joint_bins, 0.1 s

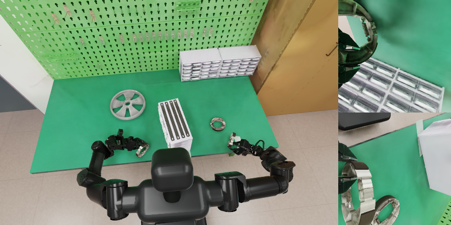R joints -24 -75 78 -64 -45 -40 34, 368 -448 48, 46 61 -65, 87 -46 19, 25. L joints -23 41 -30 -60 153 73 42, 408 176 94, 7 -86 -51, 46 -43 78, 25. Camera -119 5 1371, 52 -2 -85, -6 -100 -2

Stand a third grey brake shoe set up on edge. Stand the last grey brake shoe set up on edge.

128 128 128 128 128 128 128 108 128 128 128 128 128 128 128 108
